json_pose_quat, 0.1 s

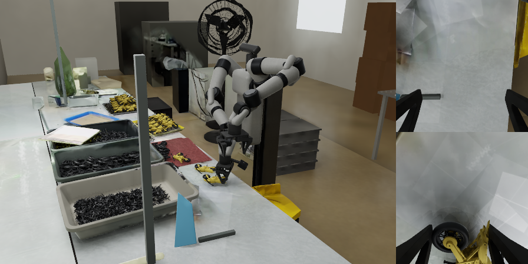R 268 312 27, -1 -2 -100, 61 79 -2, 58. L 308 487 243, -1 -2 -100, -100 1 1, 89. Camera 900 1706 829, -31 -89 -34, -94 33 0
{"right": {"position": [0.268, 0.312, 0.027], "rotation": [0.002, -0.324, -0.946, 0.009], "gripper": 0.058}, "left": {"position": [0.308, 0.487, 0.243], "rotation": [0.008, 0.705, -0.709, 0.003], "gripper": 0.089}}

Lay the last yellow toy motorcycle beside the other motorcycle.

{"right": {"position": [0.266, 0.315, 0.021], "rotation": [0.003, -0.325, -0.946, 0.005], "gripper": 0.051}, "left": {"rotation": [0.008, 0.705, -0.709, 0.002]}}
